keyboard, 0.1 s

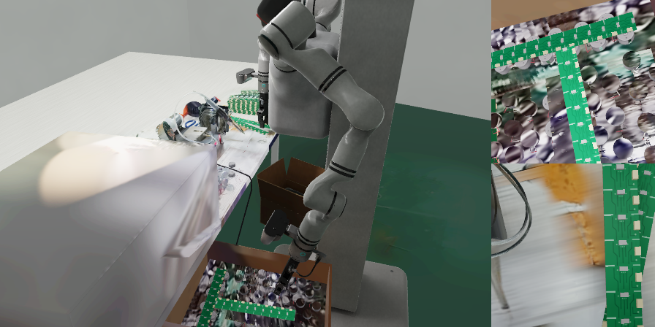R 75 677 1538, 0 100 -1, 52 1 86, 30. L 95 829 805, -27 95 15, 40 -3 92, 38. Camera 721, 0 49 87, 100 0 0

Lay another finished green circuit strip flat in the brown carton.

R> d5 r1 s2 q3 x30 L> a2 r8 w5 e2
